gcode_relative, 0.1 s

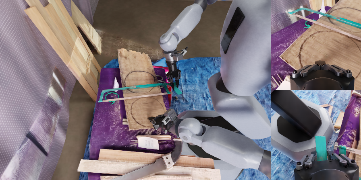R 187 -177 56, -24 41 -88, 85 53 2, 28. L 357 46 60, 54 -53 -65, -70 -71 -1, 0. Camera 406 527 938, 3 -61 -79, -100 -4 0

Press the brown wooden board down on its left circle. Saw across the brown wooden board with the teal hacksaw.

T1 G91 G1 X-0.3 Y0.6 Z0.2 A0.1 B-0.1 C0.0 S0.0
